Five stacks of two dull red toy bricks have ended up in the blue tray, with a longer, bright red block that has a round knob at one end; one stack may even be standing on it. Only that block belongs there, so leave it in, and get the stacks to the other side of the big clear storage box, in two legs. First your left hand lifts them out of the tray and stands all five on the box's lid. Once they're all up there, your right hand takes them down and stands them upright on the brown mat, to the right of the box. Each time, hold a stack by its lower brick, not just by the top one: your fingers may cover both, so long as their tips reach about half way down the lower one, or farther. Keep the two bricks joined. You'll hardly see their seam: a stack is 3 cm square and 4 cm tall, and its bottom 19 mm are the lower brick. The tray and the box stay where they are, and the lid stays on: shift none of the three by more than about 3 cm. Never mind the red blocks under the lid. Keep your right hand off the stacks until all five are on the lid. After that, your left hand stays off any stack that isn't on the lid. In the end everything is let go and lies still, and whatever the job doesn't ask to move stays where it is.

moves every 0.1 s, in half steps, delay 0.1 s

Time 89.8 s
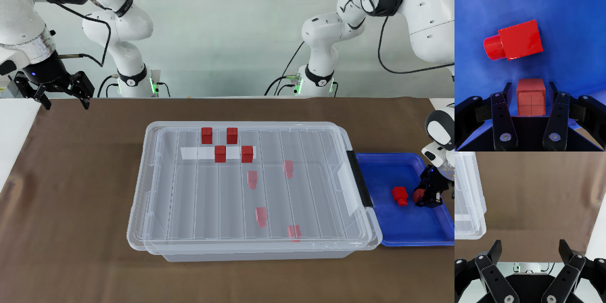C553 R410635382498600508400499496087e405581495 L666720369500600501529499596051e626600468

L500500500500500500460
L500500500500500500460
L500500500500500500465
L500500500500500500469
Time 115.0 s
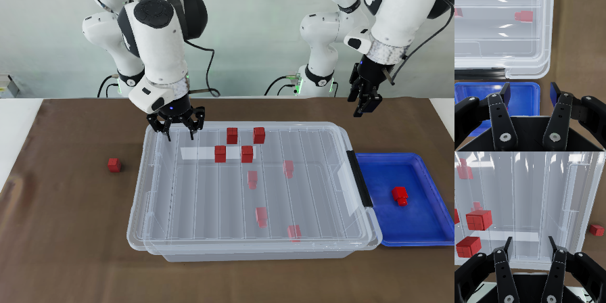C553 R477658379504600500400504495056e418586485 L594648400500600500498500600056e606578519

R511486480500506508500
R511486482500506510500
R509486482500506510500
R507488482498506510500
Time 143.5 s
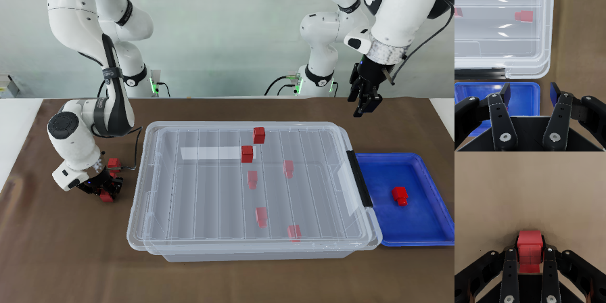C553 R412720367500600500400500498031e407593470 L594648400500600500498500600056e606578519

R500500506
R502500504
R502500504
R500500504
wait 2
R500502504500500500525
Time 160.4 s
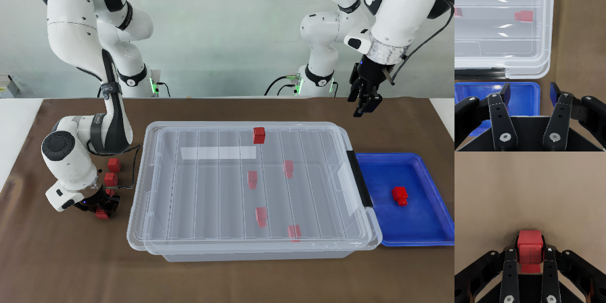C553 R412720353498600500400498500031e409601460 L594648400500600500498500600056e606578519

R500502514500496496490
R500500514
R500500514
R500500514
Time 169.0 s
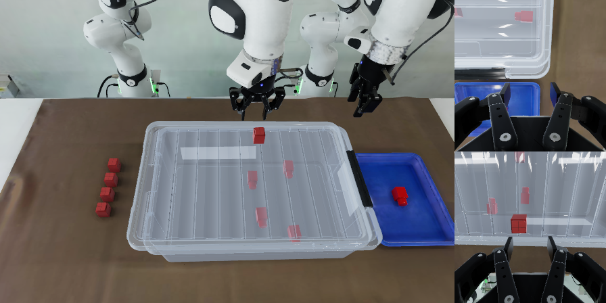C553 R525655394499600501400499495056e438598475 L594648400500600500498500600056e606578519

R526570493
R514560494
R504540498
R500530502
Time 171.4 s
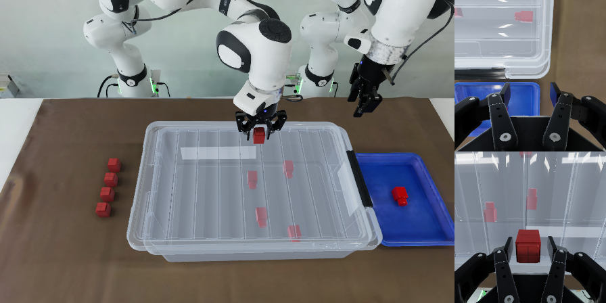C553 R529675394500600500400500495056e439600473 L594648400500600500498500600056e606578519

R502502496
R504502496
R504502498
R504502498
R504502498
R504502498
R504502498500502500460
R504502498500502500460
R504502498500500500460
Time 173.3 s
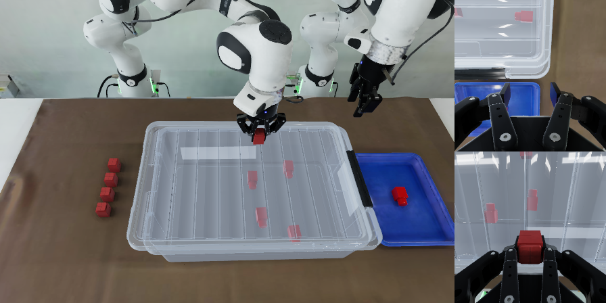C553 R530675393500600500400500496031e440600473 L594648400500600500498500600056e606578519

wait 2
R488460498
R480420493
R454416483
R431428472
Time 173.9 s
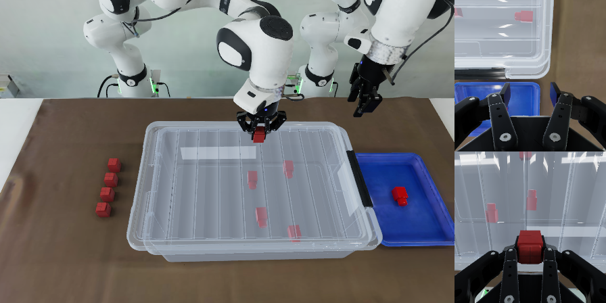C553 R529671393500600500400500497031e439600473 L594648400500600500498500600056e606578519

R409454465
R395472465
R389482471
R389486479504496500490
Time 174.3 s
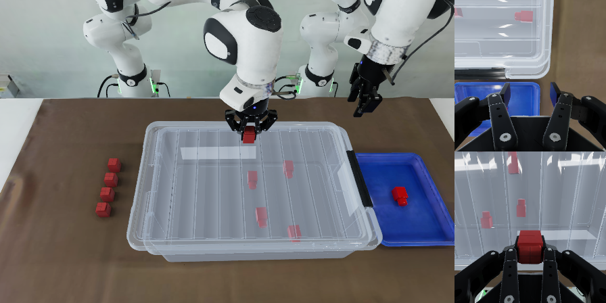C553 R519664385499600499400499498031e436599472 L594648400500600500498500600056e606578519

R390488485504496498490
R392488487504496496490
R394488489504494496490
R396490487502494494490
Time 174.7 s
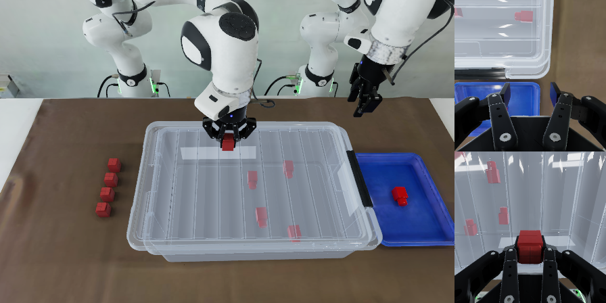C553 R505664378497600499400497499031e431597472 L594648400500600500498500600056e606578519

R398490487502496494490
R398490487502496492490
R398490487502496492490
R400490485502496492490
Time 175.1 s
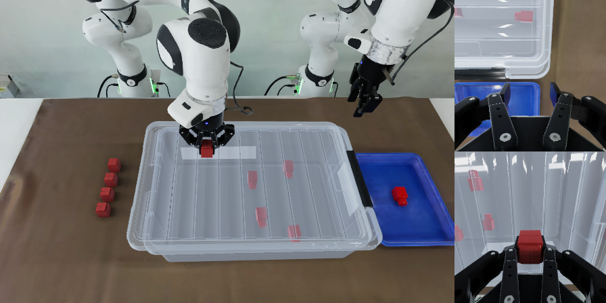C553 R491664372497600499400497499031e427595473 L594648400500600500498500600056e606578519

R400490485502496492490
R402490485502496492490
R404490485502496492490
R404490485502496492490
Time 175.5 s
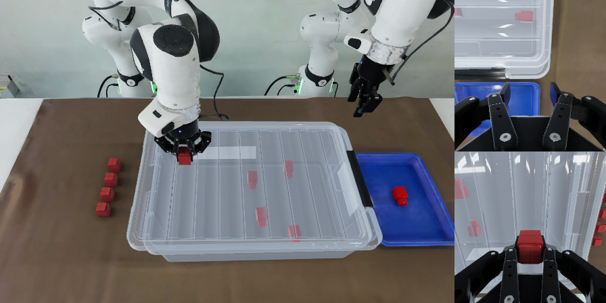C553 R477663366497600499400497499031e423593473 L594648400500600500498500600056e606578519

R404490485502496492490
R404490485502496492490
R406490485502496492490
R408490485502496492490
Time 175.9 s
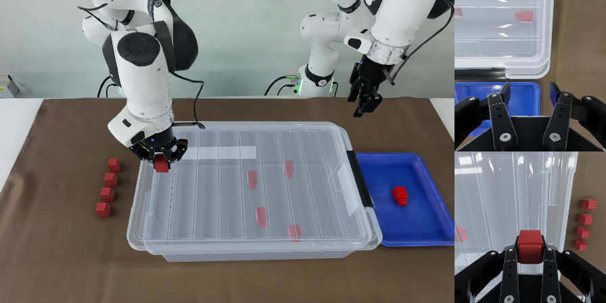C553 R463664360496600500400496499031e419593471 L594648400500600500498500600056e606578519

R410492483502496492490
R410494481500496492490
R413500477500496490490
R415508476500496490490
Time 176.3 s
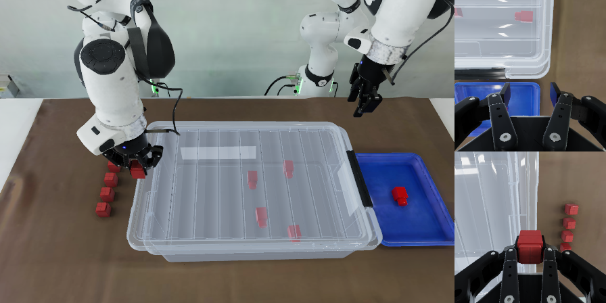C553 R449664355496600500400496499031e416594470 L594648400500600500498500600056e606578519

R419522474500496490490
R423534472502496490490
R429548472502496490490
R431556472500496490490
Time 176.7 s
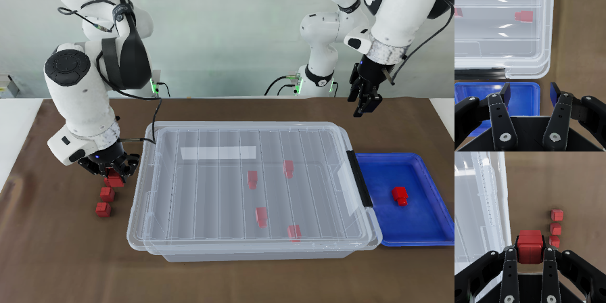C553 R436667351496600500400496500031e413595468 L594648400500600500498500600056e606578519

R437564472500496492490
R441568476500496492490
R446574482500496492490
R450576487500496490490
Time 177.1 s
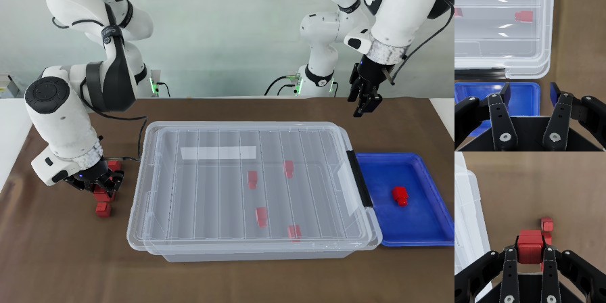C553 R426677346496600500400496500031e411598464 L594648400500600500498500600056e606578519

R452578489500496490490
R454578491500496490490
R456580491498496490490
R460582493498496492490
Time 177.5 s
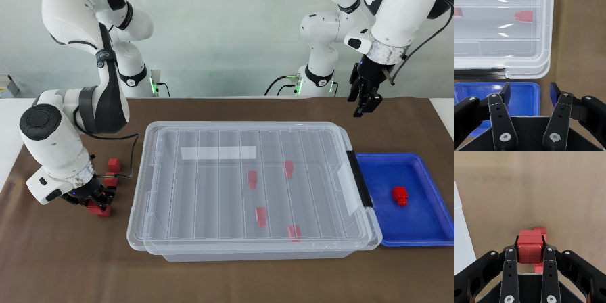C553 R419690342496600501400496499031e409601460 L594648400500600500498500600056e606578519

R466586495498498492490
R470588499500498492490
R480560501500498492490
R484554504500498492490
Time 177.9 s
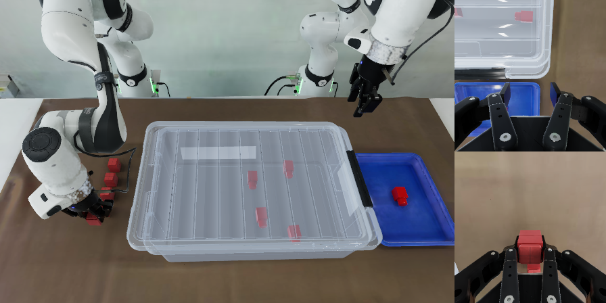C553 R414703340496600501400496499031e408605456 L594648400500600500498500600056e606578519

R488546506498498492490
R490544506498498492490
R492532508498498492490
R492530510498498492490
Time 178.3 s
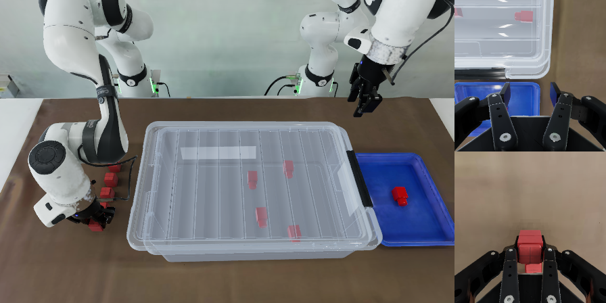C553 R413712339496600501400496499031e408608453 L594648400500600500498500600056e606578519

R492524510498498492490
R492522510498498492490
R492520510500498492490
R492518510500498492490
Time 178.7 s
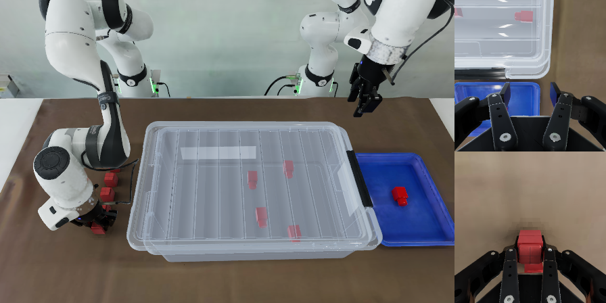C553 R413716339496600501400496499031e408609452 L594648400500600500498500600056e606578519

R492516510498498492490
R492516508498498492490
R492516508498498492490
R492510510498498492490
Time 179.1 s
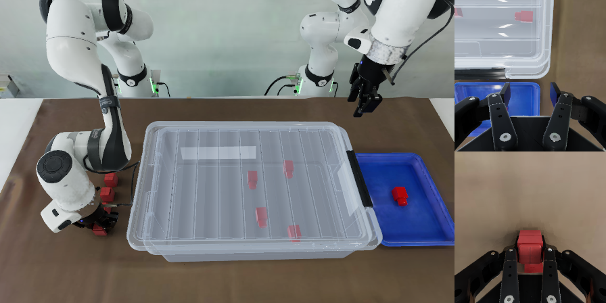C553 R413719340496600501400496499031e408610451 L594648400500600500498500600056e606578519

R492504510498498492490
R492504510500498492490
R492504510500498492490
R492504510500498492490
R492504510500498492490
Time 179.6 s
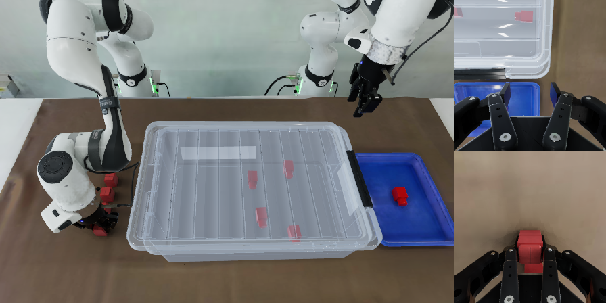C553 R413720339497600501400497499031e408611451 L594648400500600500498500600056e606578519

R492504510500498494490
R492504510
R494504512
R494504512
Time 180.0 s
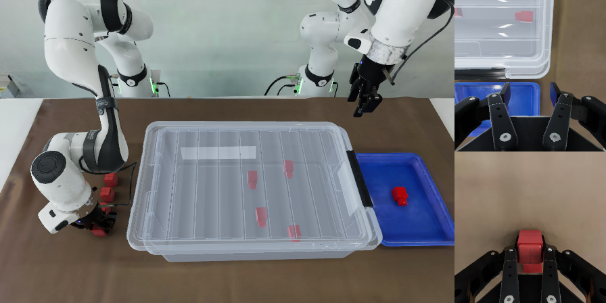C553 R413720339500600500400500498031e408611451 L594648400500600500498500600056e606578519

R496504512
R496504512
R496504512
R496504512
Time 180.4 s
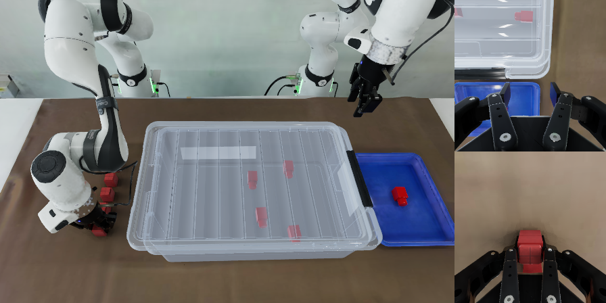C553 R413720339500600500400500498031e407610451 L594648400500600500498500600056e606578519

R496504512502500500525
R496504512502500500525
R496504512502500500525
R496500508500500500515
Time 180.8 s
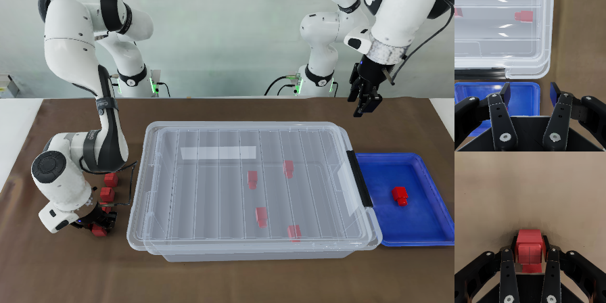C553 R413721340500600501400500498047e407610451 L594648400500600500498500600056e606578519

R498444502
R498392502
R484350500
R470320499
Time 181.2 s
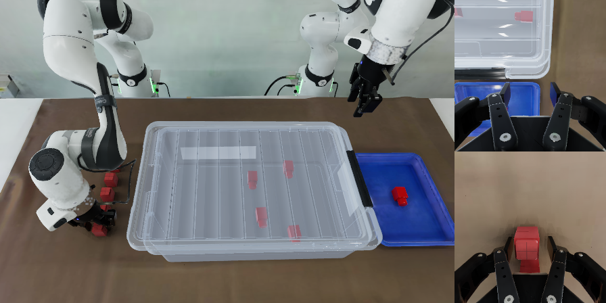C553 R412717340500600500400500498056e407608453 L594648400500600500498500600056e606578519

R474358497
R456370495
R442380490
R454410489
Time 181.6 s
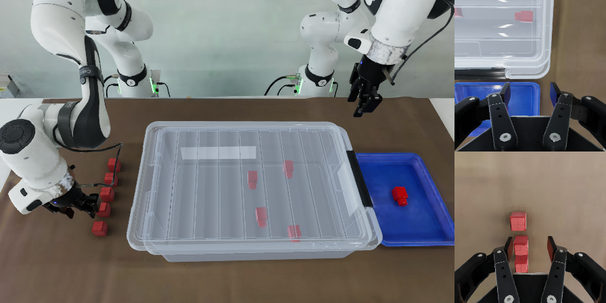C553 R405696341499600500400499498056e405602458 L594648400500600500498500600056e606578519

R474436487
R496464490
R510478492
R512482494
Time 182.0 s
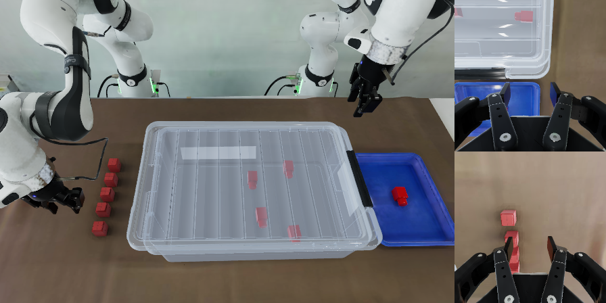C553 R399689340499600500400499498056e403601459 L594648400500600500498500600056e606578519

R512482494
R512484492
R508488492
R504496494
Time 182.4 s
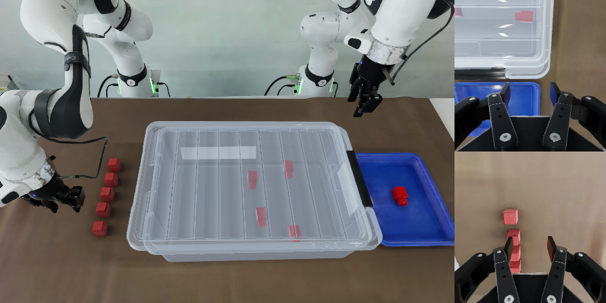C553 R401687340500600500400500498056e404602459 L594648400500600500498500600056e606578519

R502502494
R500506496
R498506496
R498504498
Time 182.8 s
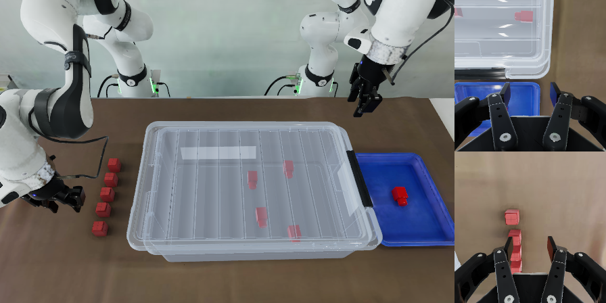C553 R401686340500600500400500498056e404602459 L594648400500600500498500600056e606578519

hold
hold
hold
hold
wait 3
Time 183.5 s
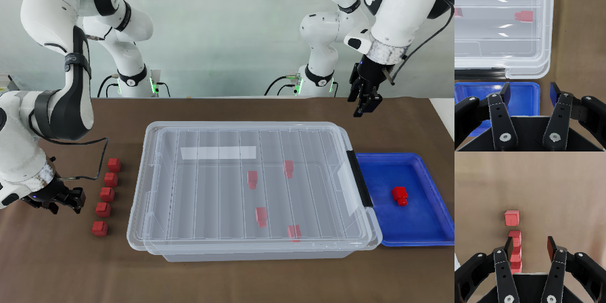C553 R401687339500600500400500498056e404602458 L594648400500600500498500600056e606578519

hold
hold
hold
hold
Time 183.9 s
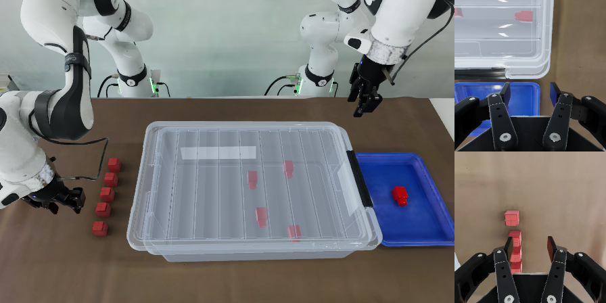C553 R401687339500600500400500498056e404602458 L594648400500600500498500600056e606578519

hold
hold
hold
hold
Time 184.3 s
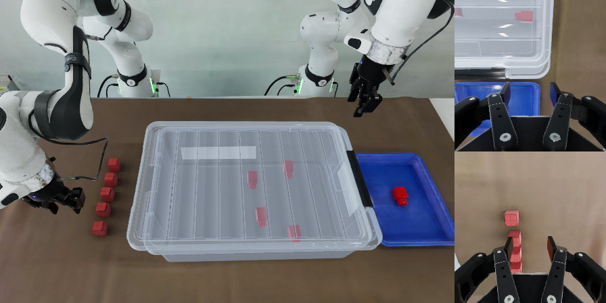C553 R401687339500600500400500498056e404602458 L594648400500600500498500600056e606578519

hold
hold
hold
hold
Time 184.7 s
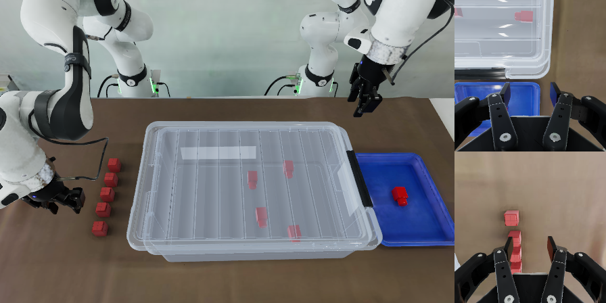C553 R401687339500600500400500498056e404602458 L594648400500600500498500600056e606578519

done
